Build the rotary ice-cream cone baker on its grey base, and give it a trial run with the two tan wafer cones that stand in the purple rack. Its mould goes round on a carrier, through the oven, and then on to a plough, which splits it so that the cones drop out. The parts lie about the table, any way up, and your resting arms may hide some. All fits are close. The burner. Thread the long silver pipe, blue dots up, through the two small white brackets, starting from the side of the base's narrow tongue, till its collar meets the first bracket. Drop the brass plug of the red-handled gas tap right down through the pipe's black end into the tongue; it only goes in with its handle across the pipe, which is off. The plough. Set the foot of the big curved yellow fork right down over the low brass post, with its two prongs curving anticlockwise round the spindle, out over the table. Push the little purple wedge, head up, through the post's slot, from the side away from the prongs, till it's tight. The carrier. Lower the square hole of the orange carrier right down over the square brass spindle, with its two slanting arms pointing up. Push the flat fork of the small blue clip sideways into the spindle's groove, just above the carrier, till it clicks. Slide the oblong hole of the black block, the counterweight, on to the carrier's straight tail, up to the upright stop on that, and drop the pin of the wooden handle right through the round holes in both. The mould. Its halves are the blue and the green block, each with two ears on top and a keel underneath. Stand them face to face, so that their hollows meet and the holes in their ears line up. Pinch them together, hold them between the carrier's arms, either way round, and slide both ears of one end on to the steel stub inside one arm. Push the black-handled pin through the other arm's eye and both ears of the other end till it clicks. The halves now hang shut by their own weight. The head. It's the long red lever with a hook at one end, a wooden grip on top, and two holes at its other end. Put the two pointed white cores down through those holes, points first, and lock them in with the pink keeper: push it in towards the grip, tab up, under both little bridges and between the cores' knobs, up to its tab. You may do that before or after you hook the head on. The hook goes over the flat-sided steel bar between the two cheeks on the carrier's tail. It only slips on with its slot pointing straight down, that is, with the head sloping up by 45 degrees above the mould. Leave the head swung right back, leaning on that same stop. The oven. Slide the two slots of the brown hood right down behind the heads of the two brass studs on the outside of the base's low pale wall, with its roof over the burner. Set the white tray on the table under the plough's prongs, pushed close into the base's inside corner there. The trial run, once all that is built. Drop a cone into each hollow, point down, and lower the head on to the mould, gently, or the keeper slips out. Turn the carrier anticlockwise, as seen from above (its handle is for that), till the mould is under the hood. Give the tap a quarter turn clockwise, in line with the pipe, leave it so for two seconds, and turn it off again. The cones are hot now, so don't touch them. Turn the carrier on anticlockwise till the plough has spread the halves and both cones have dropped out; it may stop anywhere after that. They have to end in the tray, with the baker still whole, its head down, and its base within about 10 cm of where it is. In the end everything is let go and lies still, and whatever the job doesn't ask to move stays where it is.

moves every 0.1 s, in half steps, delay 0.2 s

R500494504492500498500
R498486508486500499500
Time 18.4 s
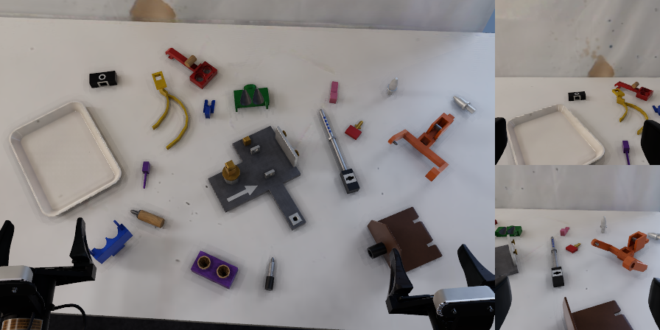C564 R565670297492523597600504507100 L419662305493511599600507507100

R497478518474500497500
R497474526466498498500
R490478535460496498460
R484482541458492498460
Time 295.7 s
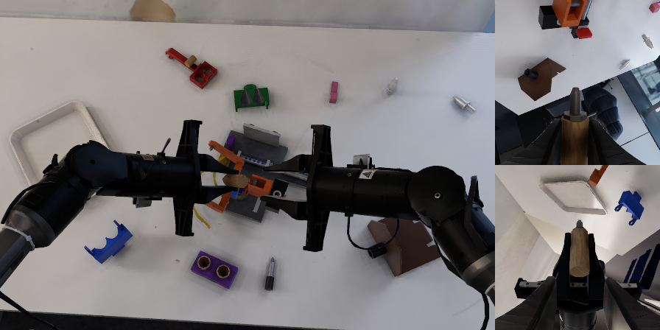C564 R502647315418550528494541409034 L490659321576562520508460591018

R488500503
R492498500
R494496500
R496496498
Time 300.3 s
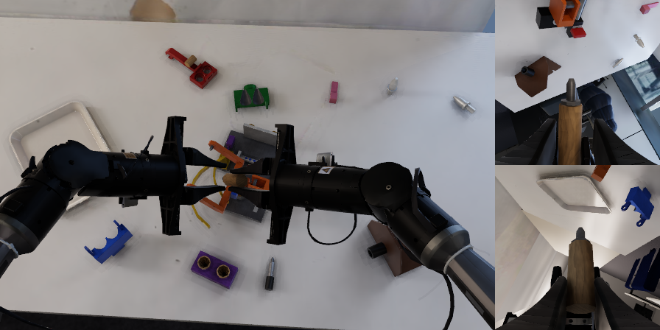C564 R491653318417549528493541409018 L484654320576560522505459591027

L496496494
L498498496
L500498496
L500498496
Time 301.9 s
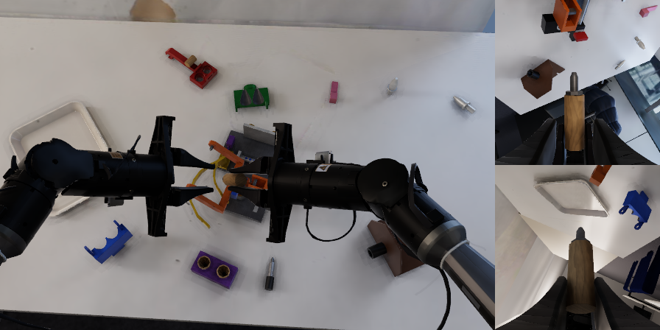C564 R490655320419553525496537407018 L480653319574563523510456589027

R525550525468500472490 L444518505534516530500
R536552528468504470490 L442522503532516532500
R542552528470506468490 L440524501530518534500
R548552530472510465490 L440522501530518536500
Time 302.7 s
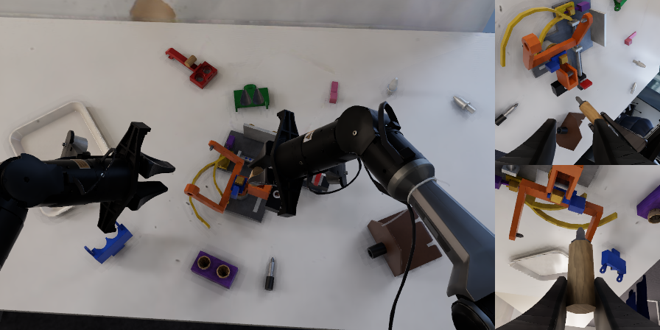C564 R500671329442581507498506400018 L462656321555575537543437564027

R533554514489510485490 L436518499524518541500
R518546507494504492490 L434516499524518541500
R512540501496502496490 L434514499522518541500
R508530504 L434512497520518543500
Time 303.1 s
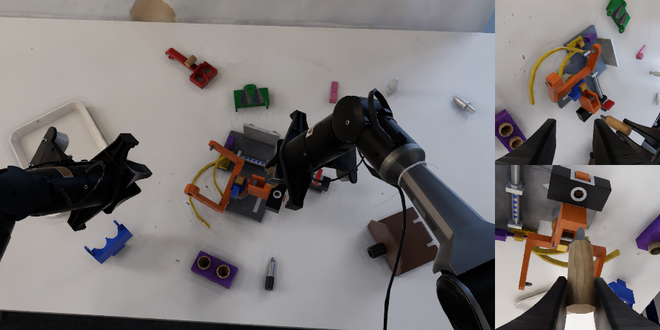C564 R505678331451587503492499400018 L452657321542580543562440550027

R506524504 L432512498520518543500
R506516504 L432510496518518543500
R504510504 L432510496516518545500
R504506504 L432508496514518545500
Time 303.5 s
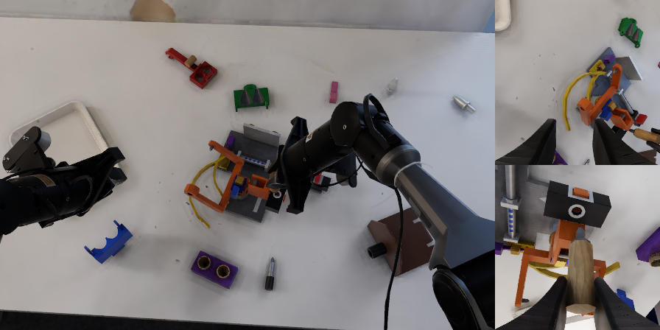C564 R506682331452588502493499400018 L441658320529582549579451537027

R504506504 L432506494514518545500
R504504504 L431504492512518545500
R504504504 L433502492512518545500
R504504502 L454502494508512534500
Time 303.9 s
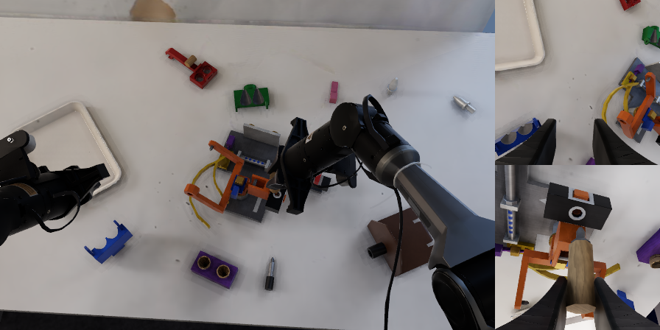C564 R506682331452588502493499400018 L431658319514583553592469525027

R504504502 L460502496506510530500
R504504504 L462502496505508528500
R504504502 L462500496505510528500
R504504502 L468500498503508522500
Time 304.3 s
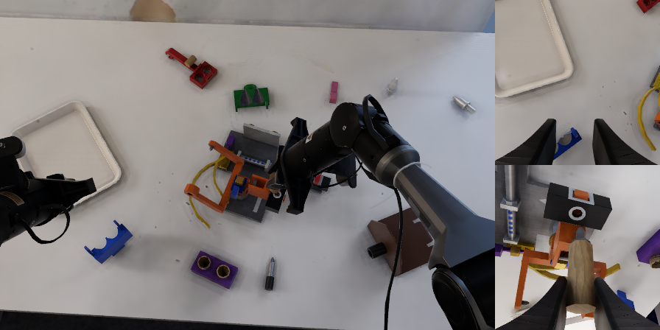C564 R506682331452588502493499400018 L424658317503583556597484518027

R504504504 L474500497503506518500
R504504502 L476502497503506516500
R504504502 L478502497503506516500
R504504502 L482502499503504514500
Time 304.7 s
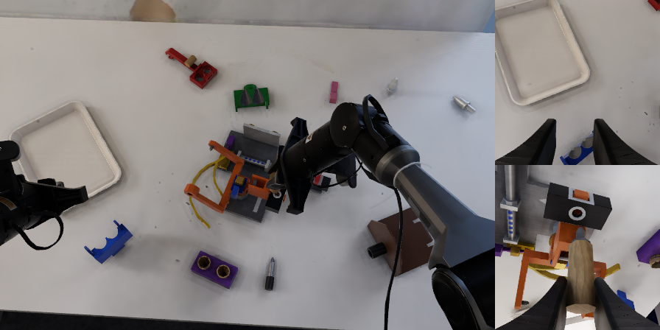C564 R506682331452588502493499400018 L420657316497582557599494514027

R504504502 L484502501503504512500
R504504504 L484502501503502512500
R504502502 L486502501501504510500
L486502501501502510500
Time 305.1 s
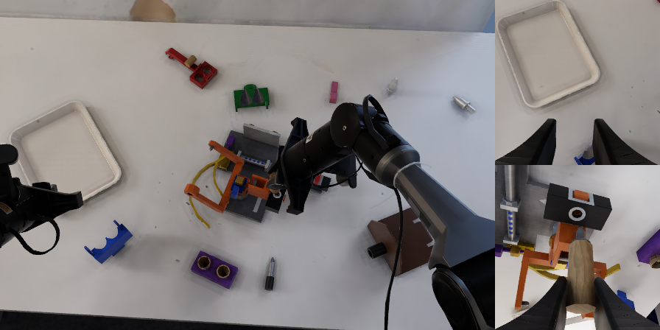C564 R506683331452588502492498400018 L418657316493582557599499512027

L490502503500502506500
L494502502
L496502502
L496502502
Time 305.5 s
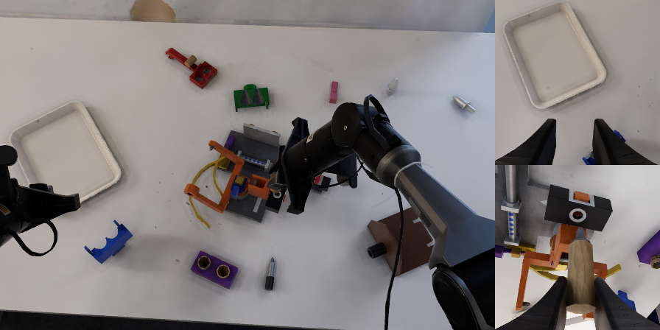C564 R506683331452588502492498400018 L416657315491581557599502512027

L496502502
L496502502
L498502502
hold
hold
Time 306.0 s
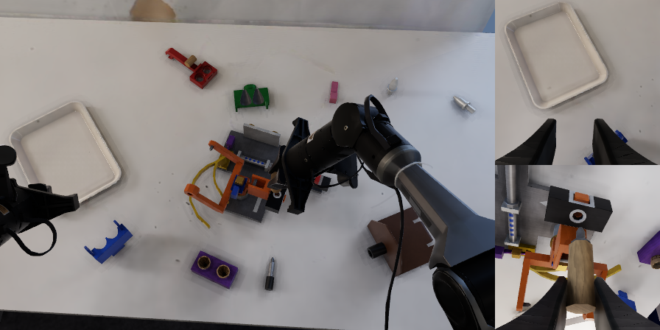C564 R507683331452588502492498400018 L416657315491581557599503512027

L498502502
L498502502
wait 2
R500504502
R502508502502500502490
R504510502
R504510502
R502506502
hold
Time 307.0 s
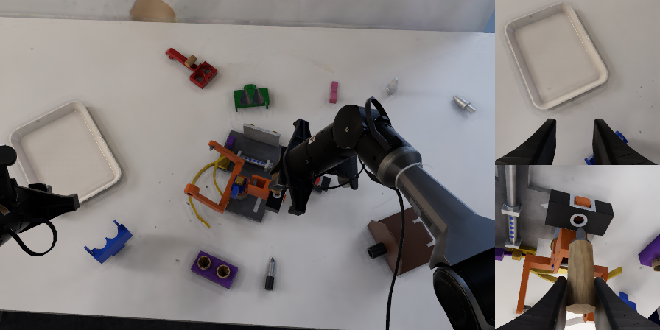C564 R507684331452587503492499400018 L416657316491581558599503512027

hold
hold
hold
R502504500500500504490
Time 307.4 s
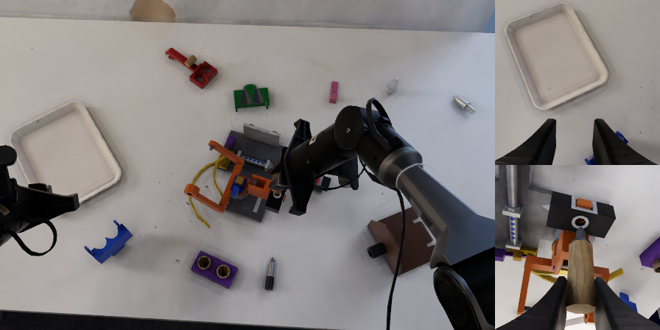C564 R507684331451587503492499400018 L416657316491581558599503512027

R504506500502500506490
R502508500502500506490
R500506500
R498504500
R500506500
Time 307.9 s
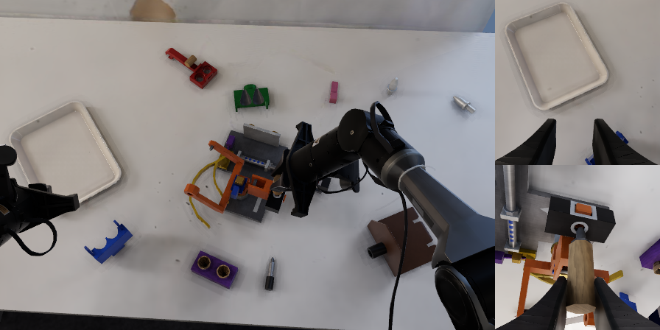C564 R508686331449586504491499400018 L416657316491581558599503512027

R500508500
R500508502
R500506502
hold
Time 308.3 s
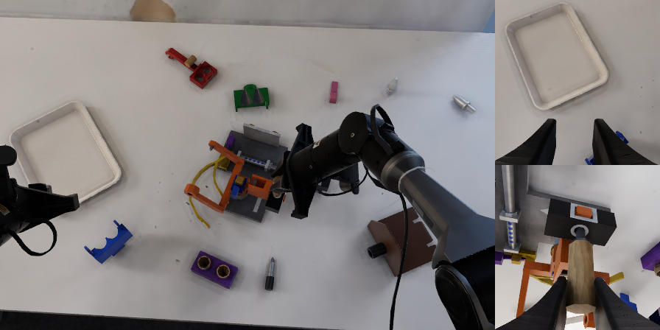C564 R508687331449586504491500400018 L416657316491581558599503512027

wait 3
R500506500
R500512500
R500516500
R500514500
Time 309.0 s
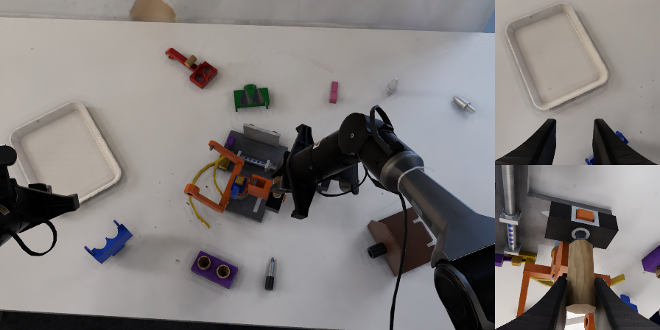C564 R508689331449586504492500400018 L416657316491581558599503512027

R500514500
R500508500
R500504500
hold
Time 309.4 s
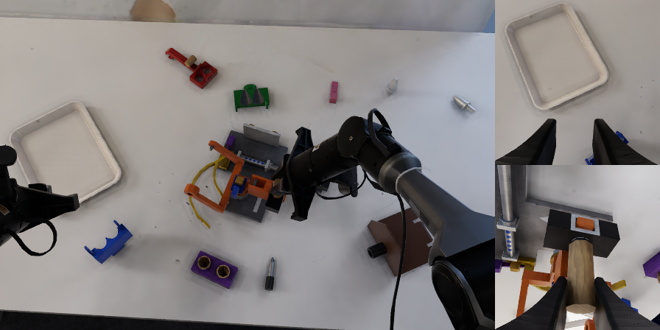C564 R508691332448586504491500400018 L416657316491581558599503512027

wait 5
R500502500502500500506
hold
hold
hold
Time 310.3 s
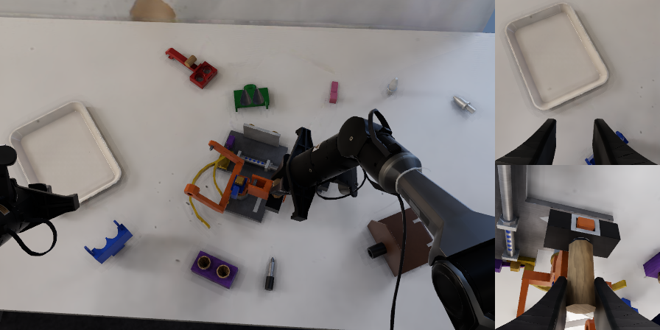C564 R508691332448585505491500400018 L416657316491581558599503512027

hold
R502502506
R505502514
R505502528
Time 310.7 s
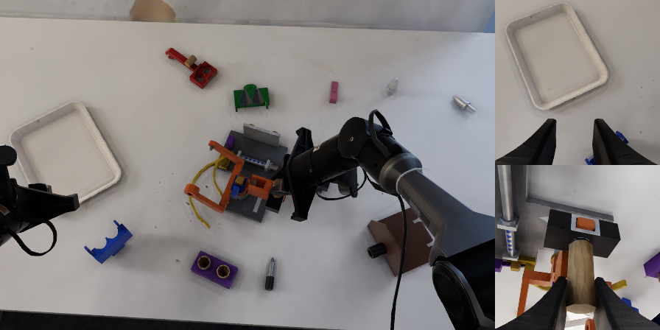C564 R508691331448585505491500400018 L416657316491581558599503512027

R508502540
R505500554
R501500558
R493500558
R487500555
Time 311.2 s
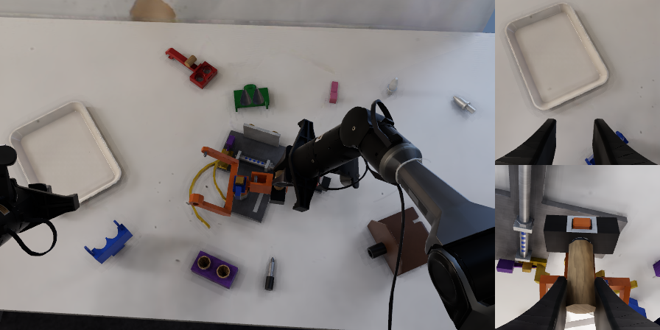C564 R509691338448585505491501400018 L416657316491581558599503512027

R481500549
R476500545
R470500540
R466498538
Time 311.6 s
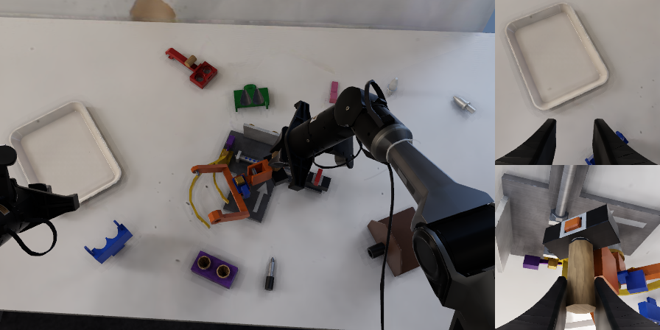C564 R506691347447585506490501401018 L416657316491581558599503512027

R464500530
R465500524
R471500518
R480500509
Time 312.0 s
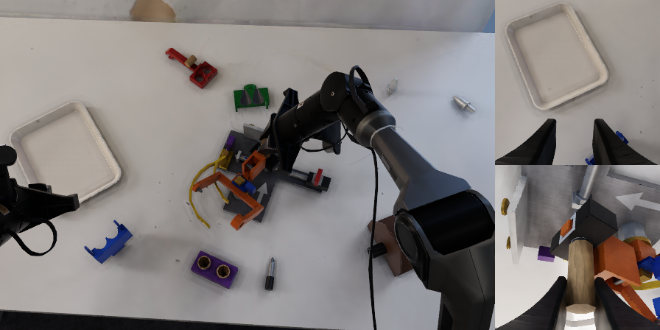C564 R501691353448585506490501401018 L416657316491581558599503512027

R484500505
R484500505
R482500505
R480500505
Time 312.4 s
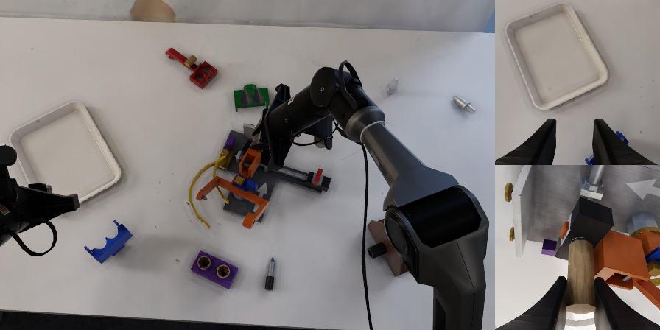C564 R498691355448585506490501400018 L416657316491581558599503512027

R480500505
R480500503
R484500503
R490500501
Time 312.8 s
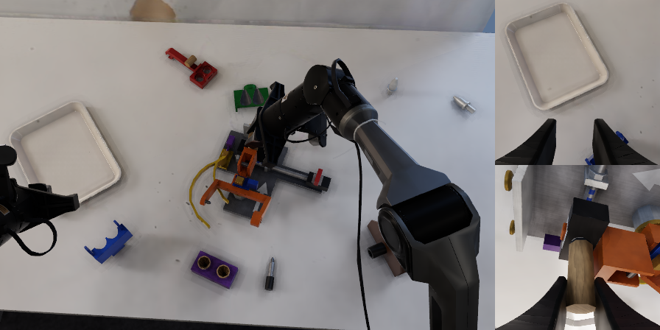C564 R496691356448585506490501401018 L416657316491581558599503512027

R494500498
R496500498
R496500498
R496500498
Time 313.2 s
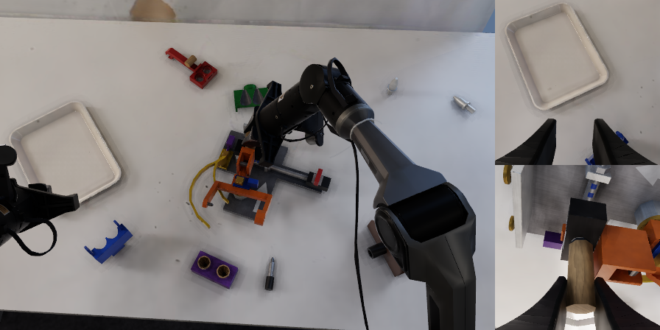C564 R495691356448585506490501401018 L416657316491581558599503512027

R496500498
hold
hold
hold
hold
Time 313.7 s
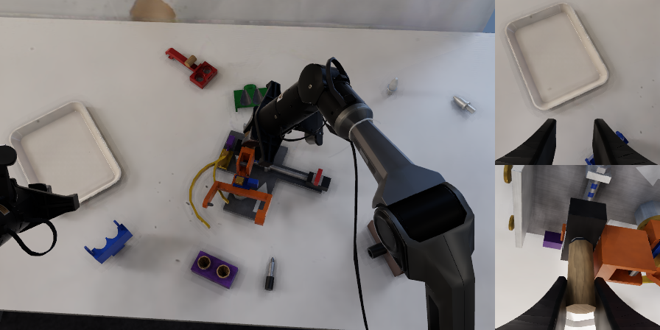C564 R495691356449586505491501400018 L416657316491581558599503512027

hold
R500502498500498500514 L501496522500498500540
R500502498500498500512 L502490544498496500540
R508484498500498500506 L510482568500496500540
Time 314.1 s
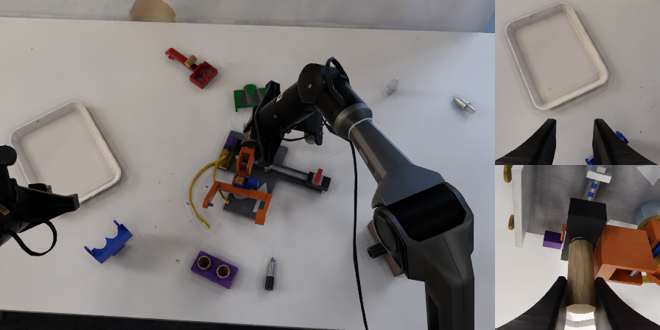C564 R494691356449586505491500400023 L416657316490581558599504512042

R520460499 L514480583500494500535
R524452499 L516482581500494500521
R538438498508496500500 L522486581502494500507
R554424501514494499500 L526494583500494502500
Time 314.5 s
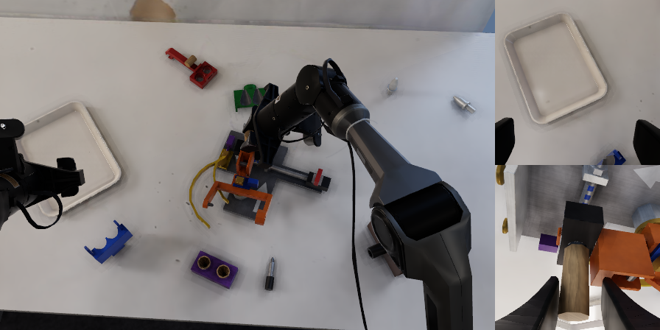C564 R494691355449586503493499400030 L417656327488583555599505514095

R562420501518492497500 L531492585502494502500
R568430496522488495500 L535496584504494500500
R568438492524486491500 L540500582504496500500
R568444490526484491500 L542504580
